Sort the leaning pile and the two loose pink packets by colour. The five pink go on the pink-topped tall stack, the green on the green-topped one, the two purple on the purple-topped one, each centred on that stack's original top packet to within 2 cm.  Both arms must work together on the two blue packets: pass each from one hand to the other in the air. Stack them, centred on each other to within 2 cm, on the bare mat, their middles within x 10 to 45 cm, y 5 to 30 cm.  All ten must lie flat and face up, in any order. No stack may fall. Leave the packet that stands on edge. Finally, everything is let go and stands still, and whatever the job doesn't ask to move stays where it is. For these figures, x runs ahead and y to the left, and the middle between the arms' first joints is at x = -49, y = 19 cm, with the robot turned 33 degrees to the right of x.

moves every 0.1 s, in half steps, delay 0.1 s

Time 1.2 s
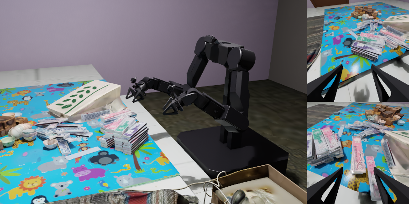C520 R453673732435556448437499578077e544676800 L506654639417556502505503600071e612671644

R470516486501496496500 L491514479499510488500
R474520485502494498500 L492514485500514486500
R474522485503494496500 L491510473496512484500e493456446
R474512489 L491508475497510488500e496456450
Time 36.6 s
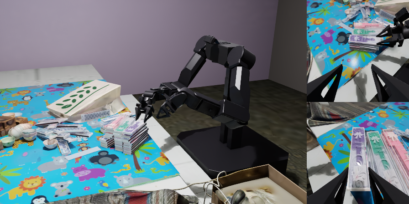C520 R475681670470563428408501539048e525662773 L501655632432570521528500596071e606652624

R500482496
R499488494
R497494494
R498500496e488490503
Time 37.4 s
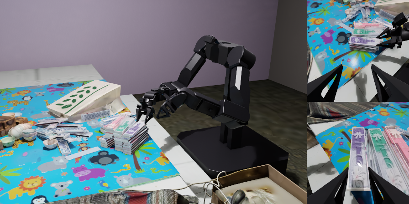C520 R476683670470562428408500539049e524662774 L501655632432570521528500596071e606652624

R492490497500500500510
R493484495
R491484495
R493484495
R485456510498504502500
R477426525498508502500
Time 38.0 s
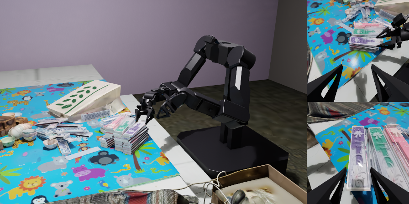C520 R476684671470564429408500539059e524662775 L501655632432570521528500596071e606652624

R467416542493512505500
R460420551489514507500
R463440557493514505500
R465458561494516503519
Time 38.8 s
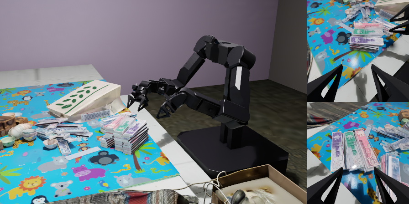C520 R462671693455562436417498556077e523662788 L501655632432570521528500596071e606652624

R478500567496516499500
R480508565496516500500
R478516567496516500500
R478522567498514498500
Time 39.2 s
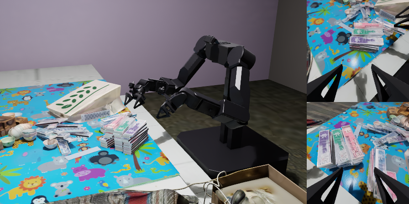C520 R456671705448561440424498565077e525664795 L501655632432570521528500596071e606652624

R476526567498516498500
R476530565496516500500
R483536559498514498500
R491534543500512496500
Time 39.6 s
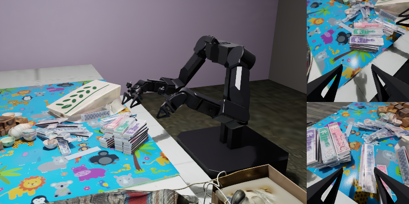C520 R450676718441560445431499572077e527665802 L501655632432570521528500596071e606652624

R492534531500510498500
R495540523500508498500
R497548527501506496500
R497544527501506496500
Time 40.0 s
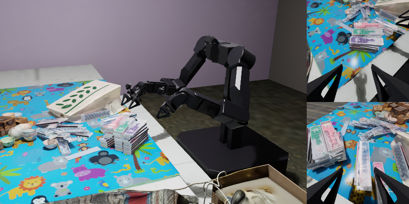C520 R448680722439559447434499575077e529666804 L501655632432570521528500596071e606652624

R495534525501506496500
R498530520501506496500
R500530518500506496500
R500530518
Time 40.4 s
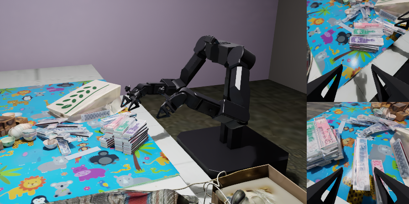C520 R447682724438559448435499576077e530666805 L501655632432570521528500596071e606652624

R500532518
R500528518
R502522514
R503518512
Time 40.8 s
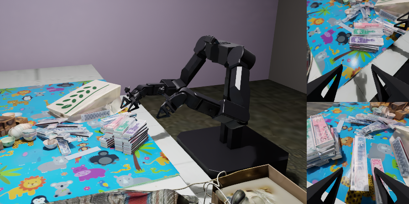C520 R447685725437559449436499577077e531667805 L501655632432570521528500596071e606652624

R505516509
R505516509
R505516509
R505514509
R505514509
R503512506
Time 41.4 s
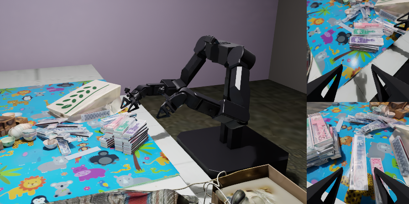C520 R447686726438559449437500577077e531667806 L501655632432570521528500596072e606652624

R502508504
R502508504
R502506504
R502506504
R502506504
R502506504
R502506502
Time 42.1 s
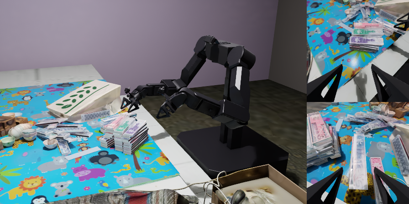C520 R447686726438560449437500578077e531667806 L501655632432570521528500596072e606652624

hold
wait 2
R500510500500502500500
R500518500
R504524500
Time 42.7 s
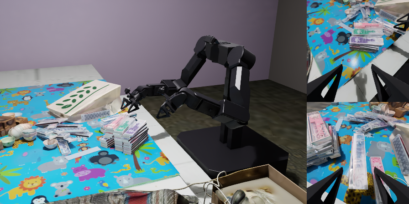C520 R447688727437559449437500578077e532667806 L501655632432570521528500596072e606652624

R504520498
R503516496
R501516494
R503518494
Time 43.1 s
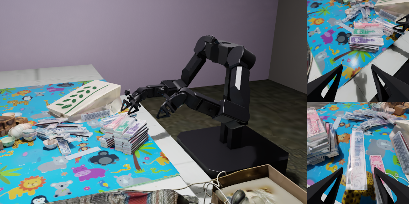C520 R446690728437559450438500578077e532668806 L501655632432570521528500596072e606652624

R505516493
R505512493
R505508491
R505504491
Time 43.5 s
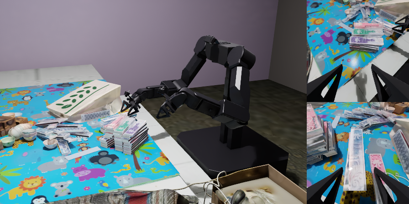C520 R446693729437560451439500579077e533668806 L501655632432570521528500596072e606652624

R505502491
R505502491
R505502491
R505502491
R505502491
R505502491
R505502491
R505502491
R503500496
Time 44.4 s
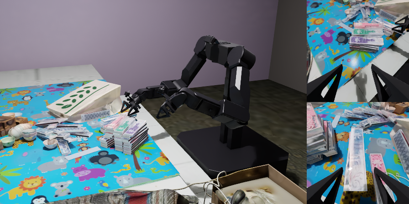C520 R446693728437560450438500578077e533668806 L501655632432570521528500596072e606652624

hold
hold
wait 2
R498498500500502500460
R498498500500502502460
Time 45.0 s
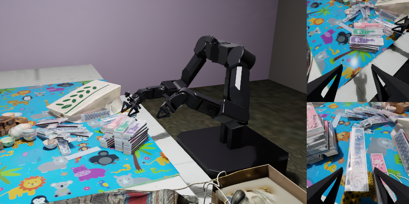C520 R447693728437560450438500579065e533668806 L501655632432570521528500596072e606652624

R500498498500500500471
R501498496500500500488
R501498496500500500488
R501498496500500500488
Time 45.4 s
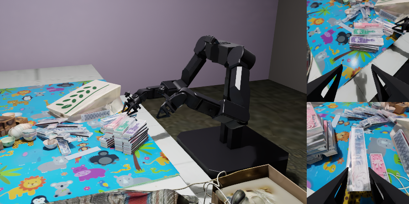C520 R446693728437560451438499579048e533668806 L501655632432570521528500596072e605652624

R498468498500496500490 L491490523500510500500
R494438501500492500490 L482480547500522500500
R488432503496492502490 L477478545500520502500
R475424509495486509490 L472478548500520502500e466468484
R466416514495476509490 L468484566502526500500e458464483
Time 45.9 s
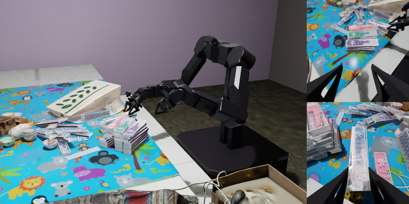C520 R451692726445564446431502573048e531667808 L498651640434569530541500591072e601649623

R454410518497480510490 L473484558498524496500
R446406521498482512490 L473478544500522498500
R458420515497474508490 L468478554502526500500
R456432522499480506490 L467484561502524500500e449462494
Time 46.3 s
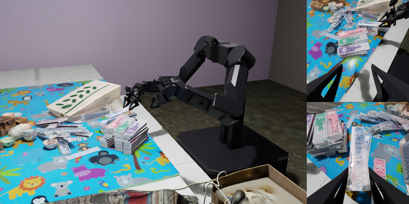C520 R450683727454562436420502560048e527662812 L495647649440571538555501584072e594643621

R457430526499482506490 L464486571502526500500e445458497
R470426516497476506490 L470490564498528496500
R470430516499480508490 L468486550502522498500
R476430517499482508490 L464488567504524500500
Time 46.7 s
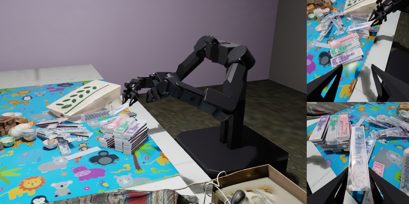C520 R449677730468562428409502542048e521654816 L489643661449570549570501571072e583635621

R491432511497476506490 L463496579502528498500e434464518
R491436507499478506490 L466498571502526498500e439458514
R491440505499480508490 L467504562498526498500
R500440502497476508490 L464510567502526498500
